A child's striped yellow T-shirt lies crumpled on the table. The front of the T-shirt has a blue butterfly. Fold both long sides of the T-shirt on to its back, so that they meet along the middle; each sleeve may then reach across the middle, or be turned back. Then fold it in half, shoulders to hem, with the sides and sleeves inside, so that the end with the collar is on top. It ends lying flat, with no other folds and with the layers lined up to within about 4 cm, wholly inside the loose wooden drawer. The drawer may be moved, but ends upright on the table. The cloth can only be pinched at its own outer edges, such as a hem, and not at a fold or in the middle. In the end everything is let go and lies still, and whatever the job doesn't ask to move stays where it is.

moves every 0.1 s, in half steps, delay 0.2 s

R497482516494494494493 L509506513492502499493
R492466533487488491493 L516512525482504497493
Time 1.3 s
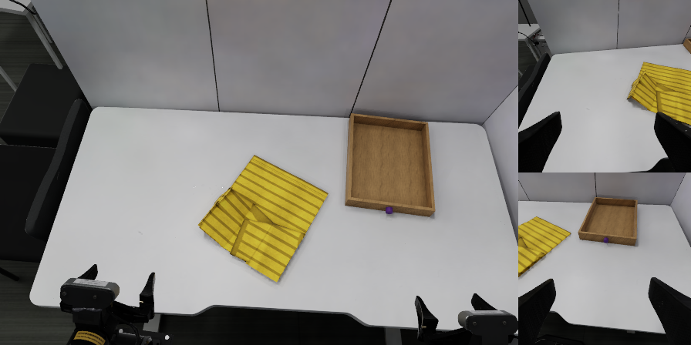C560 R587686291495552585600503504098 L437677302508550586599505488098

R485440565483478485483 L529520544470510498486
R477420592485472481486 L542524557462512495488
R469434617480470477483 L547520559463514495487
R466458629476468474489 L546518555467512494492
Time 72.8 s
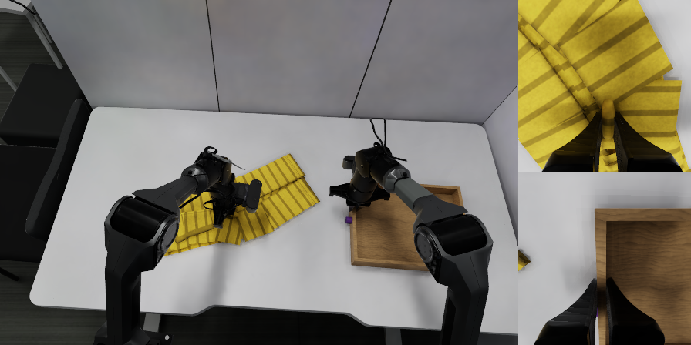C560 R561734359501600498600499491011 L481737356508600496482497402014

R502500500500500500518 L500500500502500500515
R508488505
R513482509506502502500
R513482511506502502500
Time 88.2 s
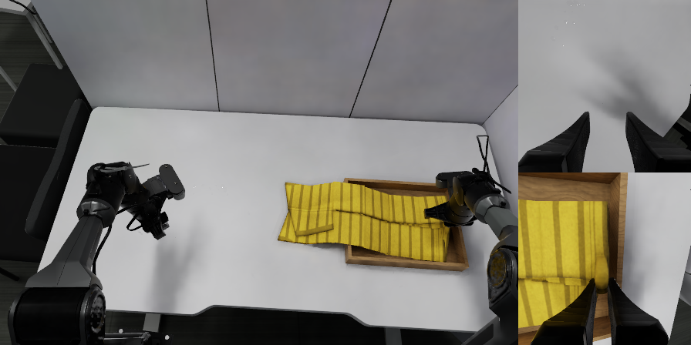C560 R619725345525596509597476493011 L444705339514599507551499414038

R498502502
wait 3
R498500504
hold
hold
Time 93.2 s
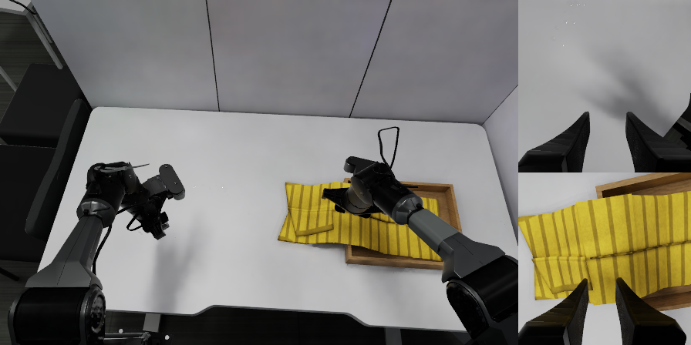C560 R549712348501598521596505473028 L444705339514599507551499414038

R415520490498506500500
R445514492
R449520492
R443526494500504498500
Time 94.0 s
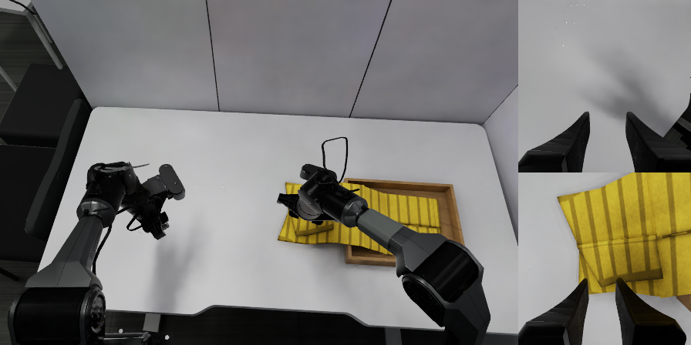C560 R525721347500598520595507468028 L444705339514599507551499414038

R468526498
R468522498502502500500
R472518498
R478512500
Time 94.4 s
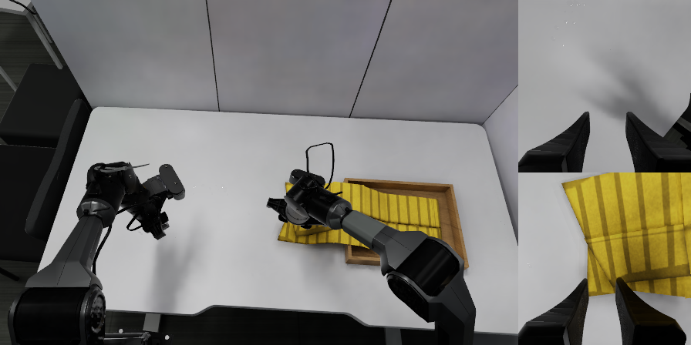C560 R521725346501598520594506467028 L444705339514599507551499414038

R482510499
R486510501
R486510499
R488512499
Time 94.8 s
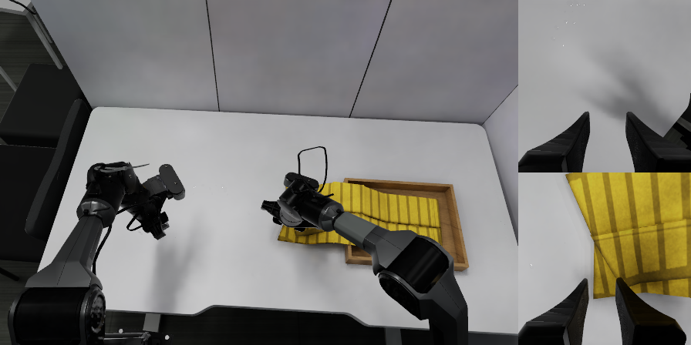C560 R519728346501598520594506466028 L444705339514599507551499414038

R488510499
R490506499
R492500499
R494498498
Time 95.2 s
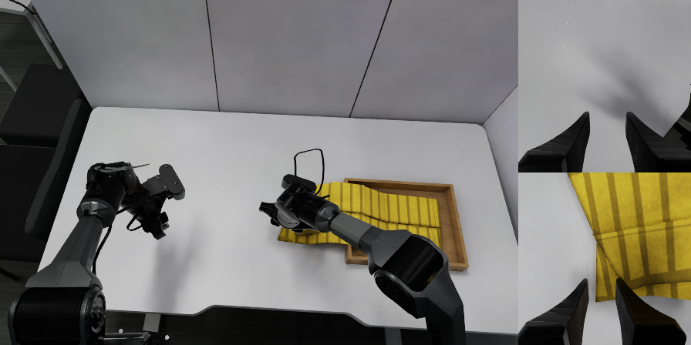C560 R518730346501598520594506466028 L444705339514599507551499414038

R494496498
R494496498
R494496500
R494496498
R494496498
R496498498
R496498498
R496496498
R496498498
R496498498
R492500495499500492500
R485502491497502484500
R487506487492504475500
R495510482490506469500
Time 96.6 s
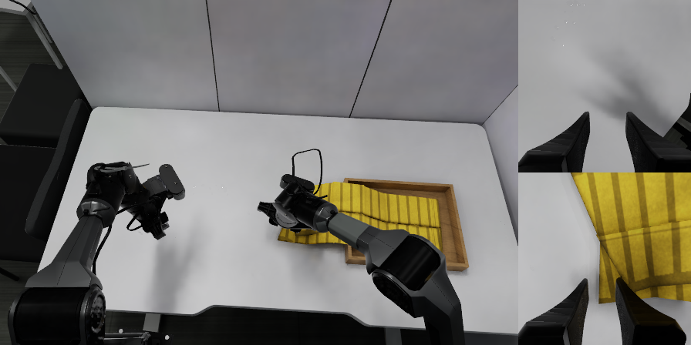C560 R515730347503598520594504466028 L444705339514599507551499414038

R503516486492506477500
R507518487495504484500
R507518491497502490500
R506516494500500494500
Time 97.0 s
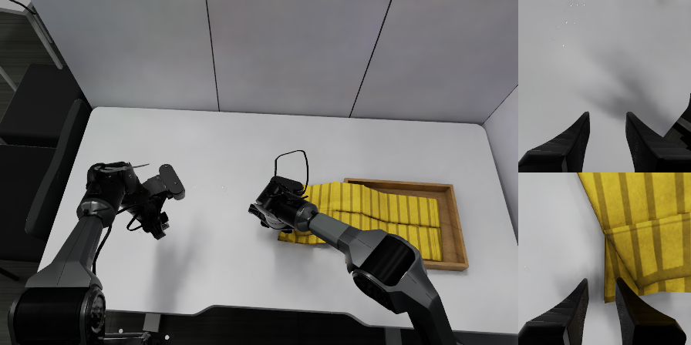C560 R514733346513598516593494464028 L444705339514599507551499414038

R504512496
R502512496
R504516494
R504514494
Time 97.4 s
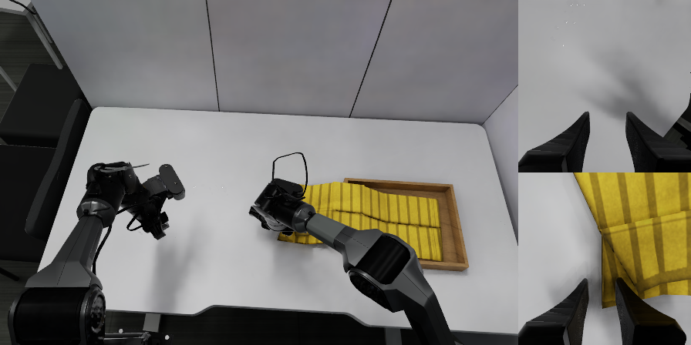C560 R515735346514598515593492464028 L444705339514599507551499414038

R504510494
R504504494
R503506492500500496472
R503506492500500496472
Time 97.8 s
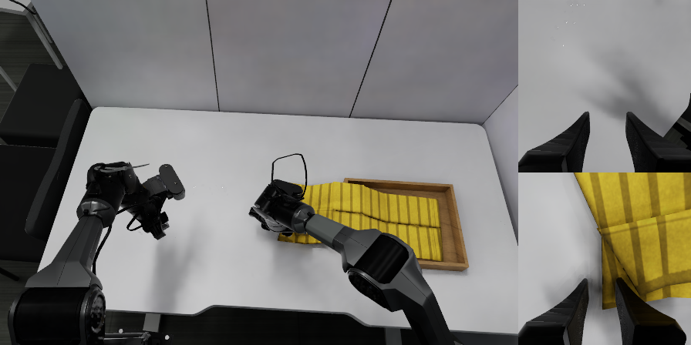C560 R515736346514598516593492464021 L444705339514599507551499414038

R503506492500500496485
R503506492500500496488
R503506492500500496488
R503506492500500496488
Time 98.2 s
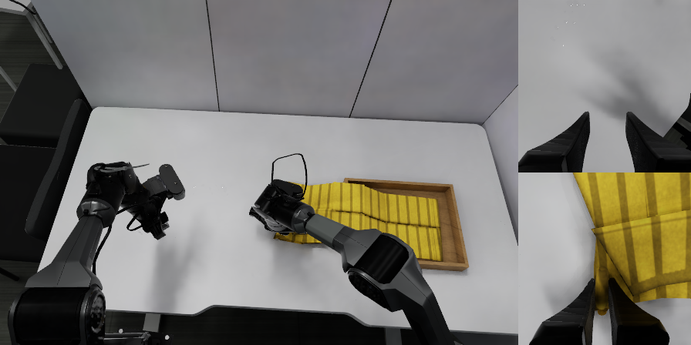C560 R515736346515598516593492463012 L444705339514599507551499414038

R503506492
R503506492
R503506492
R503506492
R504504494
R504504494
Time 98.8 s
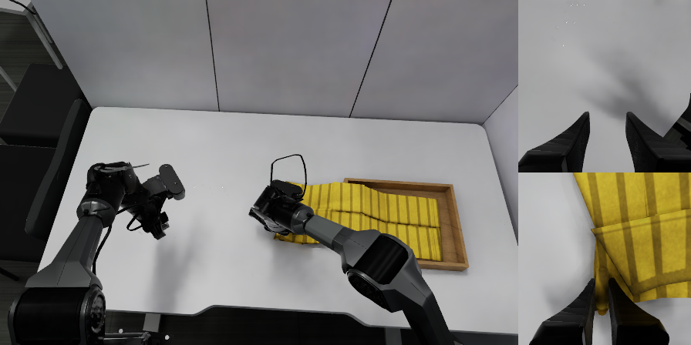C560 R515736346515597517593492463012 L444705339514599507551499414038

R504504496
R504504496
R502504496
R502504496
R504504496
R504504496
R502504496
R502504496
R504480494496494504490
R506458494497490510490
R514422493498484520490
R516388499500480528490
R530370502505480534490
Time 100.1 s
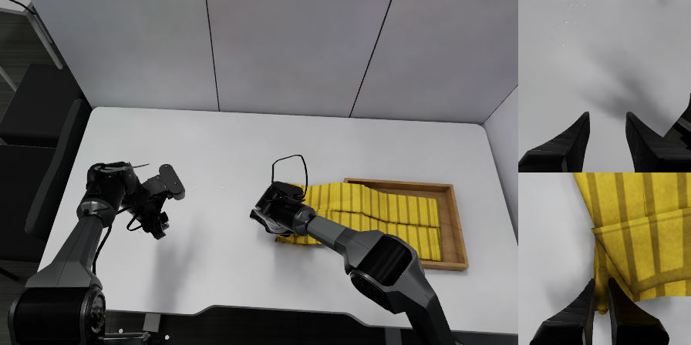C560 R516733344512598515594493468012 L444705339514599507551499414038

R540368499505480538490
R556378496505482538490
R566384495505484536490
R582398492507486534490
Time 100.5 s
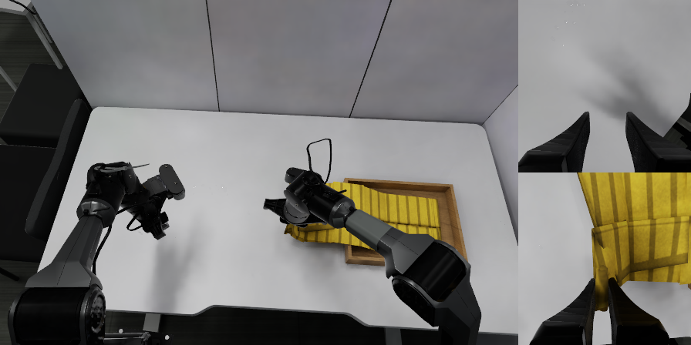C560 R522713343492598515597512477012 L444705339514599507551499414038

R592408491508486531490
R590426491510488525490
R582440494510490521490
R574450492509492517490
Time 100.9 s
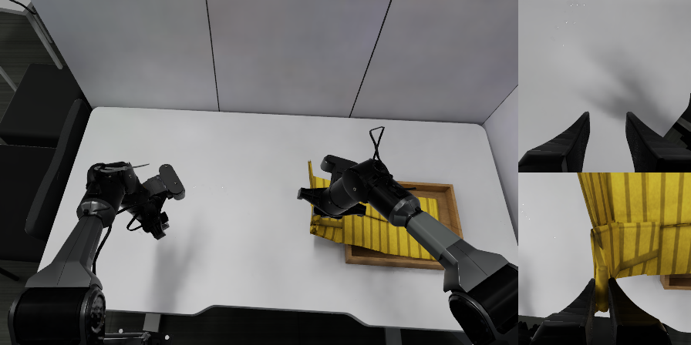C560 R539698342473595517594530484012 L444705339514599507551499414038

R575458490509494515490
R579462486509494513490
R577464484511494511490
R579466484513494509490
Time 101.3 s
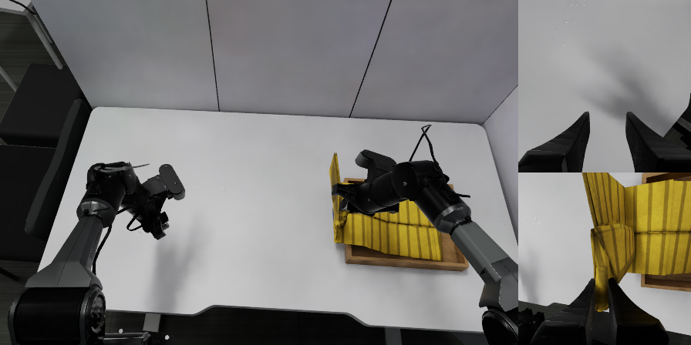C560 R552693341465591521592538487012 L444705339514599507551499414038

R579468484515494507490
R579472484515494507490
R579482482514494503490
R579490482512494501490
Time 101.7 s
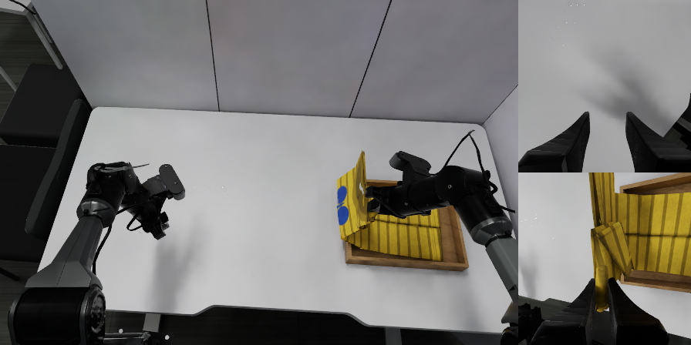C560 R566689338462589526591541491012 L444705339514599507551499414038

R577496482512494499490
R575508482510494499490
R573516482508494499490
R571522485506494500490
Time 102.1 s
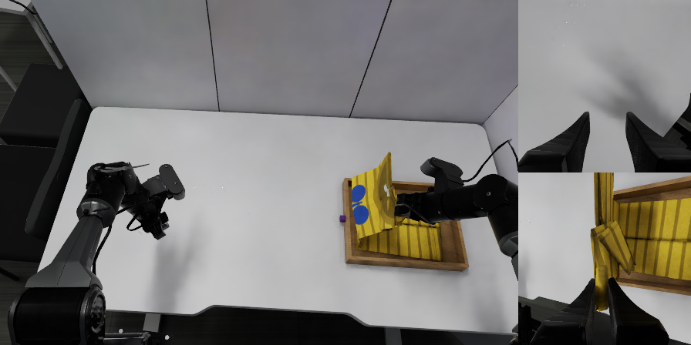C560 R580691336463588530591541494012 L444705339514599507551499414038

R567528489506494500490
R568534493504494502490
R564540495504494502490
R562544495502494504490
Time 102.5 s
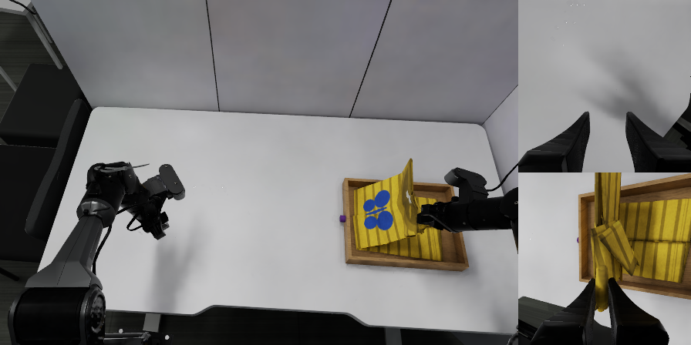C560 R591696334463588531591540496012 L444705339514599507551499414038

R560550497502496504490
R560550499502496506490
R560552503507498508490
R558550504509498507490
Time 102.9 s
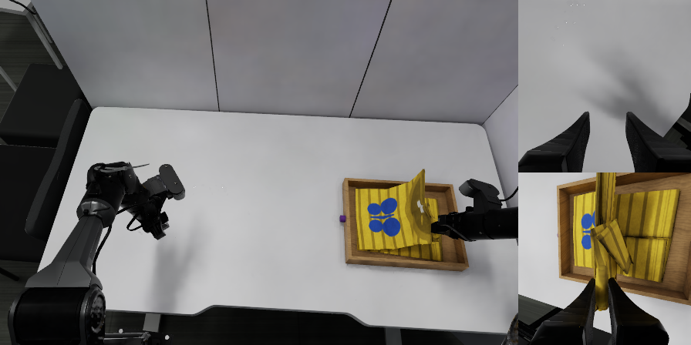C560 R602707332459587528590543497012 L444705339514599507551499414038

R546538504508498505490
R538532505508500505490
R531530508506500506490
R529528508506502506490
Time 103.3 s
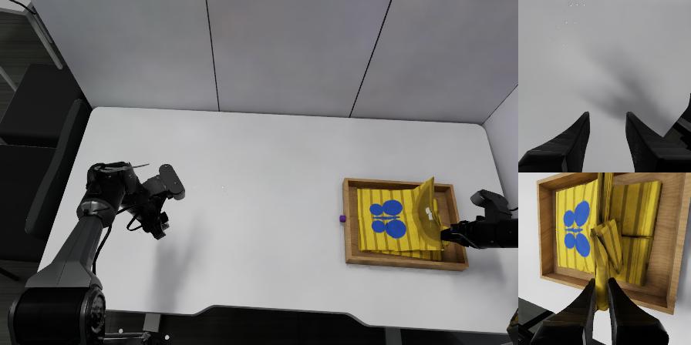C560 R608714332456585529589546498012 L444705339514599507551499414038

R525524506506502506490
R523516506506502504490
R519514507506502504490
R517516507506500504490
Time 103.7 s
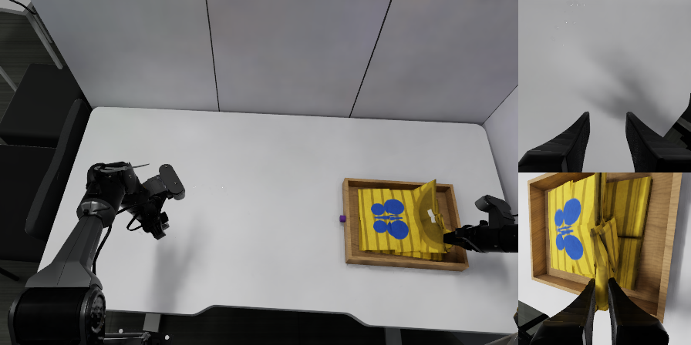C560 R612719332453583531587550499012 L444705339514599507551499414038

R517516507508500503490
R516518505508500503490
R516518505506500504490
R512514503
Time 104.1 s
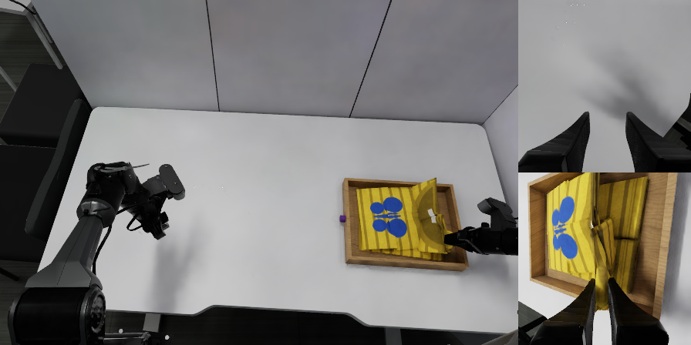C560 R613721332450580533585553500012 L444705339514599507551499414038

R510508503
R508502505
R508500505
R506498504
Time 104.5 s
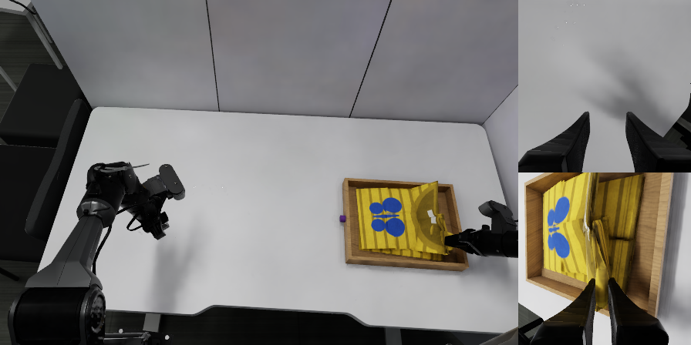C560 R614723332450580533585553500012 L444705339514599507551499414038

R506498504
R504496504
R504496504
R504496504
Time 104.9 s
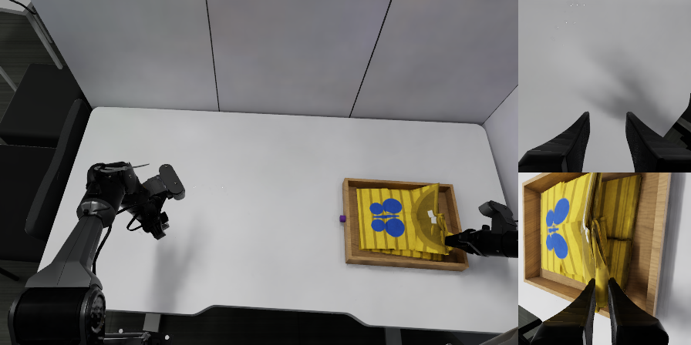C560 R614723332450580533585553500012 L444705339514599507551499414038

R504496504
R504496504
R504496504
R502496504
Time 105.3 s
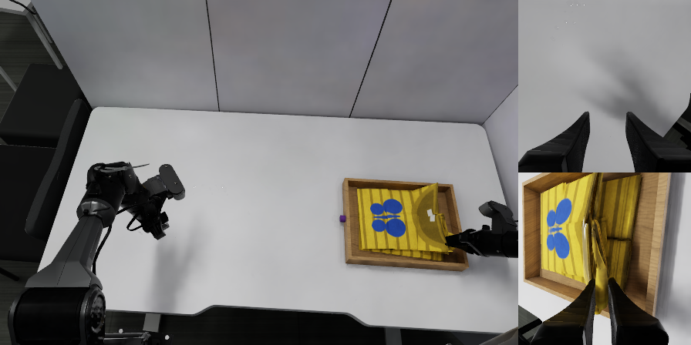C560 R614723332450580534585553500011 L444705339514599507551499414038

R502496504
hold
hold
hold
